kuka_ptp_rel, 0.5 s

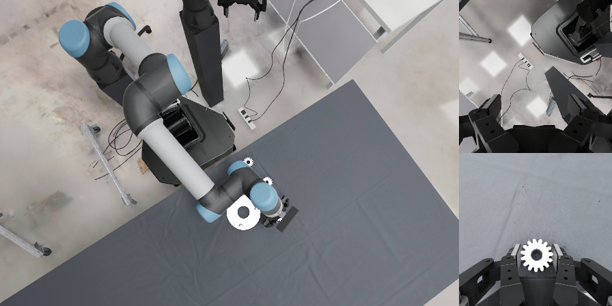R joints -173 -17 31 -131 -86 -8, 959 28 29, 44 13 -89, 28 -96 -1, 39. L joints -203 -117 117 -89 -90 19, 325 257 308, 0 -1 -100, -67 -75 1, 85. Camera 769 -83 926, -14 9 -99, 55 83 0

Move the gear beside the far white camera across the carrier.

R: PTP_REL {A1 0.02, A2 -1.76, A3 -0.71, A4 2.38, A5 -0.04, A6 0.12}
R: GRIP(18.2)
